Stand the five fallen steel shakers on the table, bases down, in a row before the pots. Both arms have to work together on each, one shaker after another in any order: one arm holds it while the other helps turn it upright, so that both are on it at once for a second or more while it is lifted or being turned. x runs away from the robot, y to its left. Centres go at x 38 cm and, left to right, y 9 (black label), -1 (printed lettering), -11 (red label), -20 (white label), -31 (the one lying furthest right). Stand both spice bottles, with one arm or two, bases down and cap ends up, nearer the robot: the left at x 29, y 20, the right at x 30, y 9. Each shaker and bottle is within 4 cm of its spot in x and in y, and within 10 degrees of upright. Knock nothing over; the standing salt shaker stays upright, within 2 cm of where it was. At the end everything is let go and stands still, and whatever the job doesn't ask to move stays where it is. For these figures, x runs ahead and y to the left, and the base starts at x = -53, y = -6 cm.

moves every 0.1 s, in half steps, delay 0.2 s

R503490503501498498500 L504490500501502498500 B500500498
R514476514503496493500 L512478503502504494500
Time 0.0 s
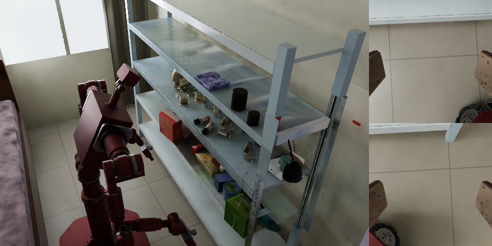C535 R514911534536592514537499407074e424826494 L442909723539591514538498408074e346826692 E500542

R523454524507492488500 L525456503505508487500
R528434531509488482500 L532436506507512481500
R536412538512484477500 L543414506507516477500
R542398545515482474500 L550398505509520473500
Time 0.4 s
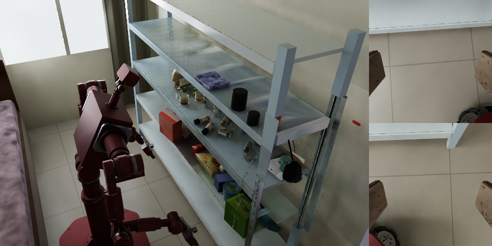C535 R518903537542589519541500409074e424825491 L447900723548587514533497406074e344825694 E500542

R547386549516480472500 L556388505510522470500
R547384549516480470500 L556386505509520467500
R545384548520480471500 L556384505507520466500
R545382548519480473500 L556384505506520468500
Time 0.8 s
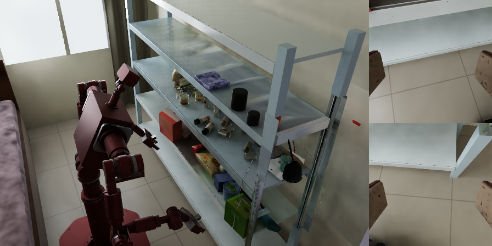C535 R527880546555576535554500416074e425823484 L459877723567573510518497402074e340823701 E500542

R542378545519480475500 L550382505505520472500
R539376542518480477500 L545378505506518474500
R533376535516484481500 L537376504505516476500
R527376530516486483500 L532378502502514479500
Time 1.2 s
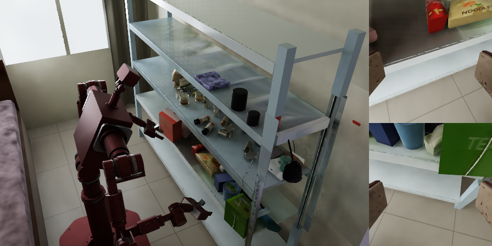C535 R535856555560560553566502425074e432821477 L469852723582557501503498400074e339820712 E500542

R520370525513486484500 L528372500501514481500
R517366522512486486500 L523370501500512483500
R516368526512490487500 L526374493502510486500
R517372528509492489500 L531380487501510487500
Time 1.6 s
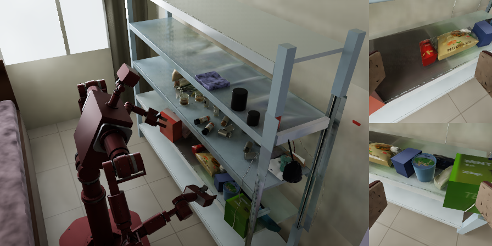C535 R539830561559547565574502432074e442819474 L475825722589545492492498400074e343816725 E500542

R517382539507500488500 L542390476500508489500
R518384552507508488500 L553394465502506490500
R521394567506516490500 L563406452501504492500
R521402577506524491500 L570416444500504494500
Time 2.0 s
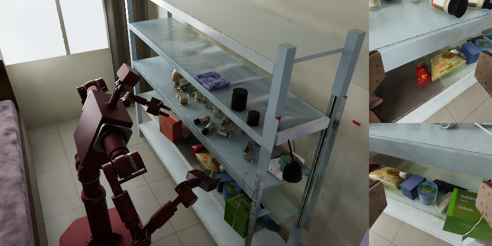C535 R543805568563539567573501432074e456820482 L483803717591539487486499401074e358814732 E500542

R516418571503522493500 L564430448
R513434559502518494500 L551444458
R509452542502512494500 L535460471
R504466527501508496500e501500574 L522474483
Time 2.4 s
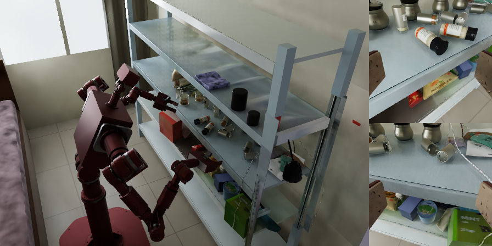C535 R547790582574536557561501421074e467822505 L495789706592537485484499401074e379813732 E500542

R501482513e492502546 L511488494
R499490508 L504494500
R501494503 L501496503
R501494503 L501498503
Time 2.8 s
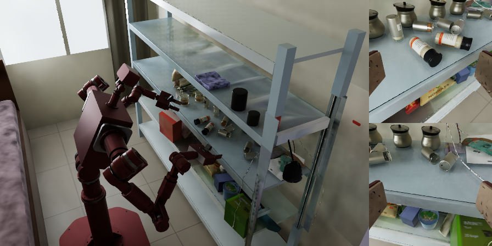C535 R546787587576536555559501419074e469821516 L498786703592537485484499401074e386812731 E500542

R499492502 L501498503
R499492502
hold
hold
hold
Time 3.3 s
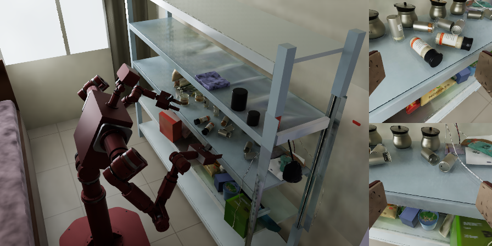C535 R547786586576535555558500419074e470821516 L498786704592537485484499401074e387812731 E500542

B505499502
B510497503
B514496504
B517494504
B518494505
B518494505
B518494505
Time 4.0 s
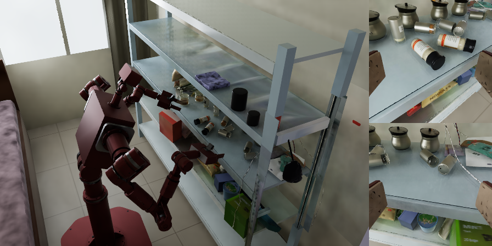C535 R550786588576535555559500419074e473821517 L501786705592537486485499401074e390812732 E500542

B518494505
B518494505
B518494505
B518493505
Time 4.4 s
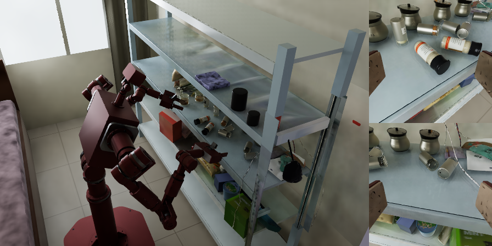C535 R555786590575535556560500420074e479821518 L505786707592537487486499401074e393812732 E500542

B518493505
B518493505
B518494505
B518494505
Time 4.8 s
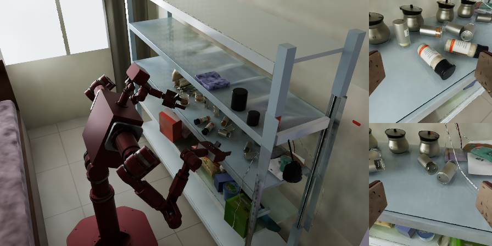C535 R560786592575535557560500420074e485821520 L509786708592537487487499401074e397812733 E500542

B518494505
B518494505
B518494505
B518494505
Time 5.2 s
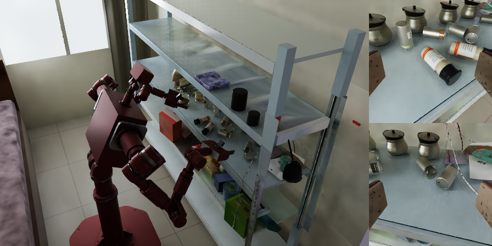C535 R565786595574535557561500421074e490821522 L513786710592537488488499401074e400812734 E500542

B517493505
B517493505
B517493505
B518494505
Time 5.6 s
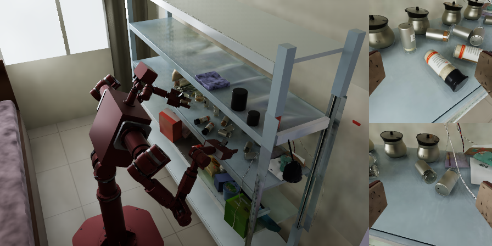C535 R570786597573535558562500421074e496821523 L516786712592537489489499401074e403812735 E500542

B518494505
B518494506
B518494505
B518494505
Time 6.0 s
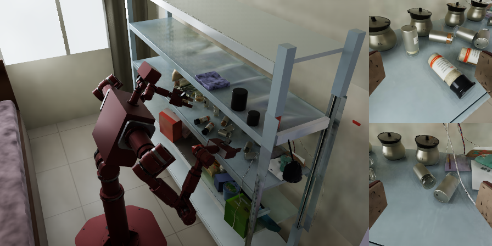C535 R574786599573535559563500422074e501821525 L520786714592537490490499401074e407812735 E500542

B518494505
B518494505
B518493505
B518493505
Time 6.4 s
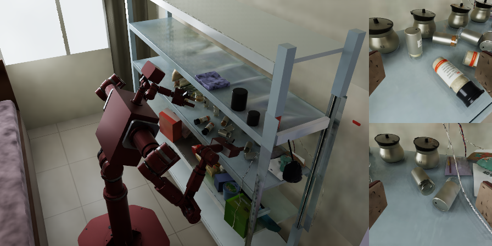C535 R579786602572535559563500423074e506821527 L523786716593537491491499400074e410812736 E500542

B518493505
B518494505
B517494505
B517494505
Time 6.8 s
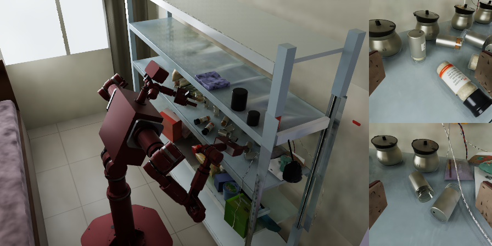C535 R584786604572535560564500423074e512821528 L527786718593537492492499400074e414812737 E500542

B517494505
B518494505
B518494506
B518493505
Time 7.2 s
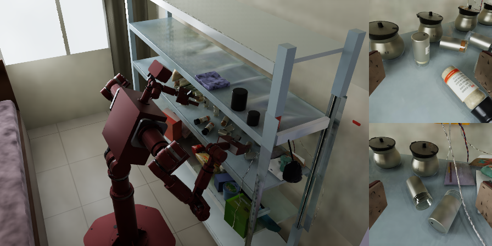C535 R589786607571535561565500424074e517821530 L531786720593537493492499400074e417812738 E500542

B518493505
B518493505
B518494505
B518494505
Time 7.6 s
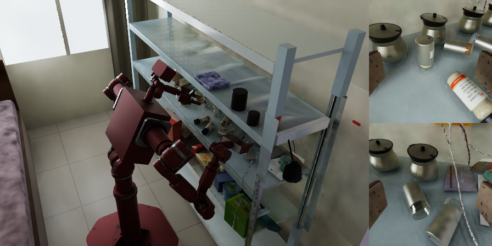C535 R593786610571535562566500425074e523821532 L534786722593537494493499400074e420812739 E500542

B518494505
B518494505
B518493505
B517493505
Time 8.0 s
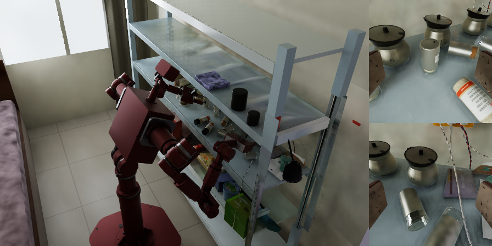C535 R598786612570535562566500425074e528821534 L538786724593537495494499400074e424812740 E500542

B517493505
B513495504
B508497503
hold
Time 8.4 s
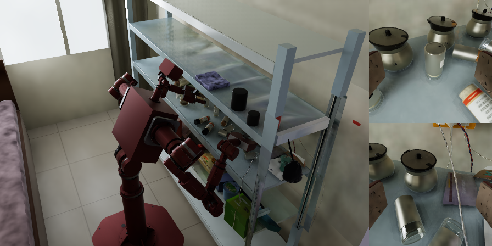C535 R602786615569535563567500426074e533821536 L541786726593537495495499400074e427812741 E500542

hold
hold
hold
R490498510510496507489 L511504488501496503495
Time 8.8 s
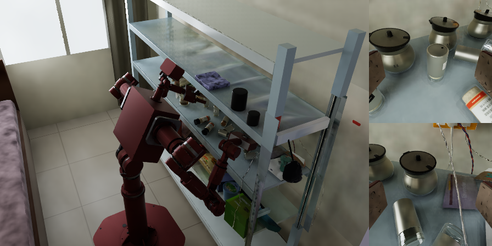C535 R603786615569535563567500426074e534821537 L542786726593537496496499400074e429812740 E500542

R480496521517494514489 L520510476500492504495
R456492540531488531500 L538518450498482508500
R435488556544482544500e446508553 L554524429498474512500
R425486562546478553500e441506561 L563526414500472513500
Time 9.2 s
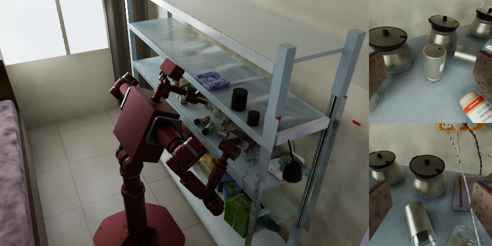C535 R598784621562533571570518431065e531822541 L546788722591540503504499400071e436813733 E500542

R420486563546476557500 L568526414499470513500
R420484563542476562500 L566524413497470514500
R420486563535474565500 L561522417498472512500
R425486562529474564500 L544516440500482509500
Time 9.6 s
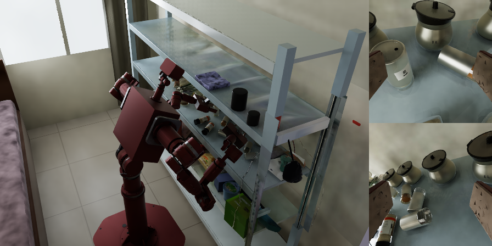C535 R581781635535527590560567457064e521821553 L560794704583550523527499404070e456810714 E500542

R430484557523476563500 L528510461499488506500e544464490
R450488541516482545500e498494517 L513504484500494504500e530470523
R468492526511488526500e507502495
R487498511505494512500
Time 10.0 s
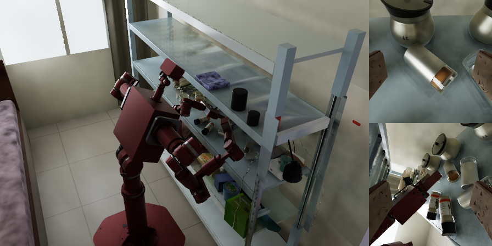C535 R567778646509519598530593479064e516819562 L567797694578555531536500407070e466805705 E500542

Le501498510
Le501498510
hold
hold
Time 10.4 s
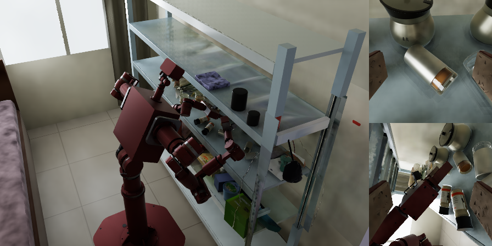C535 R566778647506517598525595482064e517819562 L567797695578555531537500407070e468803706 E500542

hold
L507516499495482504500
L515532501492466510500
L523544499492454514500e554446452
L529552502488444518500e576406473
L524540506491464516500
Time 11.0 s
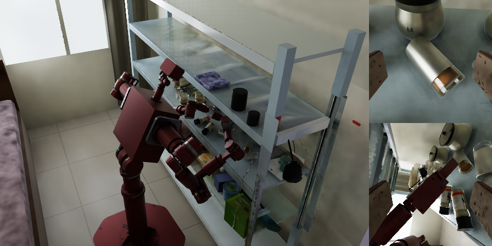C535 R566778647506517598525595482064e517819562 L569804696565562545558499418070e473797701 E500542

L518528512494488511500
L511526508494496506500
L508516507495498504500e510482524
L504510505496500503460e510480528
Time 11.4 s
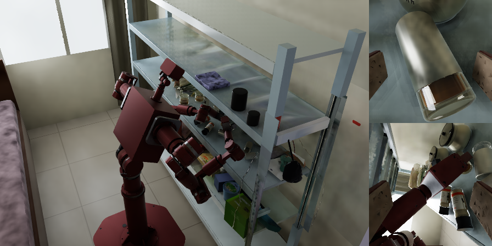C535 R566778647506517598525595482064e517819562 L573811697551570551570501429070e482787699 E500542

L502502505500500500460
L499502502500500500482
L499502502500500500488
L502500501500500500488
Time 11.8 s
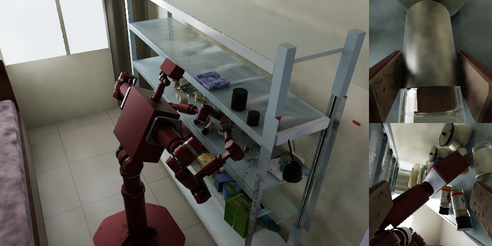C535 R566778647506517598525595482064e517819562 L574812697550571550570500429040e483785701 E500542

L502500501500500500488
hold
L500492500501500498490
L498482499504500497490
L495458493510506490490
Re516506479 L493440487515510481490e501490535
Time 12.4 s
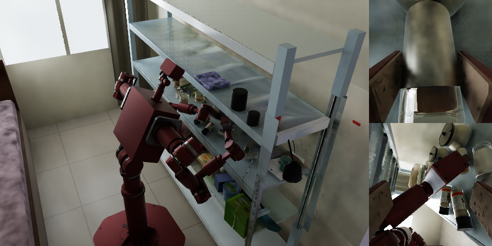C535 R566778647506517598525595482064e517819561 L574811697551570550570500429040e483784703 E500542

Re518508476 L487440470516530479490e493498560
L482440454515548481490
L478450440509558487490
L475460432505566491490
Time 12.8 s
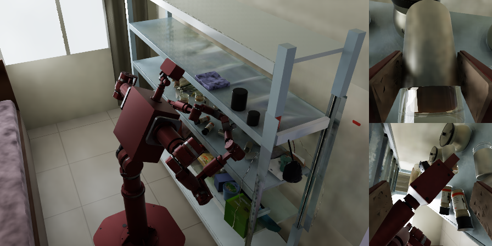C535 R566778647506517598525595482064e518820559 L571797690571556543553499415040e481785712 E500542

R501504507 L475462429502570492490
R501504514e513502489 L473462428500570491490
R502504517e514502492 L474462434500564491490
R502506517 L477464437499560493490
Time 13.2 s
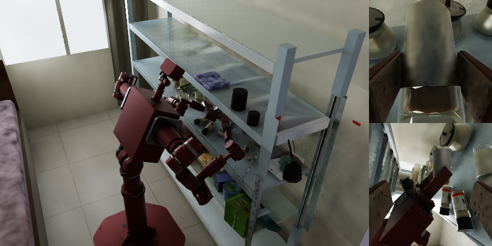C535 R566778648507517598525595482064e519820559 L566789674587550503503500400040e475787727 E500542

R501504510 L484474455498544495490
L489484474497528496490e484502521
L495492488499512497490e492506507
hold
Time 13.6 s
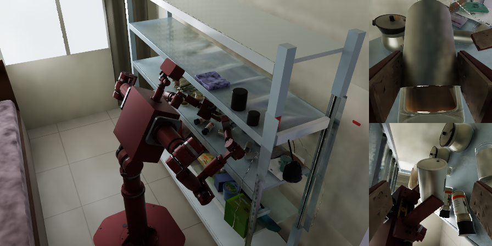C535 R567779650506517598525595482064e520820559 L562783664585546473469501405040e470785737 E500542

hold
hold
hold
hold
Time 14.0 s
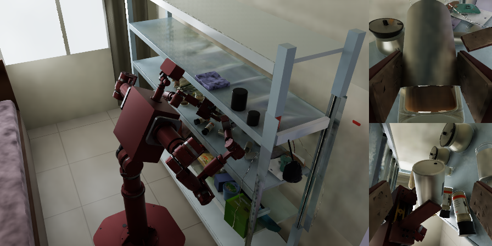C535 R567778650506517598525595482064e519820559 L562783663584546472468500405040e470786737 E500542

R499502518
R500504534
R501506548
R501506557
R499504543498500499490e511494508
R500504525498500499490e514498499
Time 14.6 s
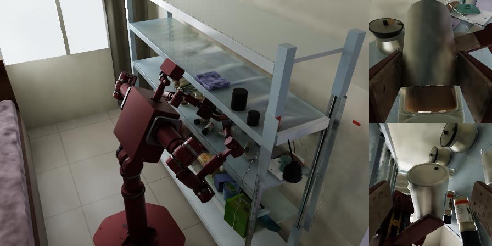C535 R567780660507517598525595482064e520819562 L562783663584546472468500405040e470786738 E500542

R502504513500500500469
R502502505500500500471
R501502503500500500488 Le498510492
R501500503500500500488 Le498512492
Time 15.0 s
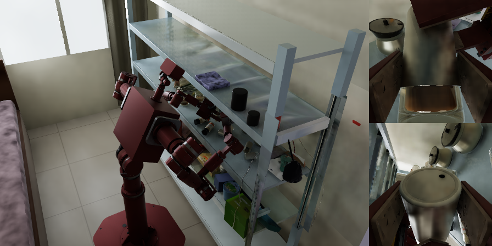C535 R567780663507517598525595481039e521818563 L562783663585546472469500405040e469786737 E500542

R499500502499500497488e512502491 L500502500499500497490
R499500502497500494490e516502488 L500500500497500494490
R499500502496500486490 L500500500496500486490
R499498502494500481490 L500500500494502481490
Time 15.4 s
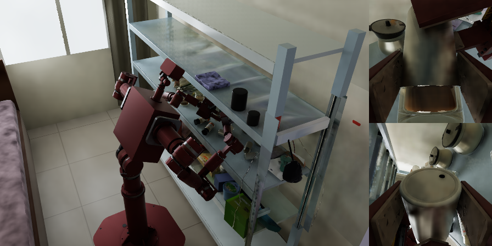C535 R567780664507518598527594481039e522818562 L562783664585544472469500405040e467789737 E500542

R497496501492500477490 L500502500492500477490
R496496500491500475490 L500502500491500475490e443568478
R496498503491500475490 L500504500491500475490
R496498503491500475490 L500504500491500475490
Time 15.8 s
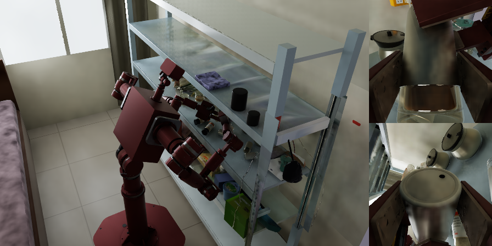C535 R567779663511522597542587476039e525818562 L562783664591527470468500405039e459798736 E500542

R497496501491500475490 L499502502492500473490
R497496501491498475490e501496510 L499504502493500476490
R495498502493498476490e495496513 L498504499494500478490
R495498502494500478490 L498504499494498478490
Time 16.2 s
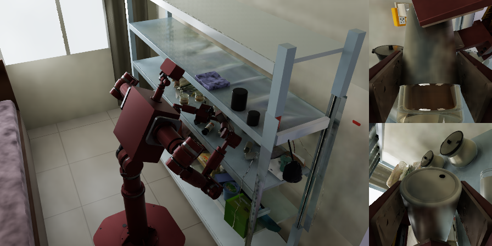C535 R567778664515526596558576471039e528817562 L563783664594507468468499405039e447810729 E500542

R496500503493500483490 L499502502493498483490
R496500503495500488490 L498502499496500486490
R497500501498500492490e488500509 L499504502498500492524
Re484500512 L499504502499500497524
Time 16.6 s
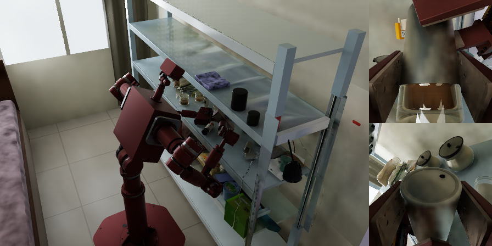C535 R566777664518527594568566468039e528816563 L563782664595493468468499405039e439817722 E500542

L499502502501498498508
L501504503e493506487
L501504503
L500504504
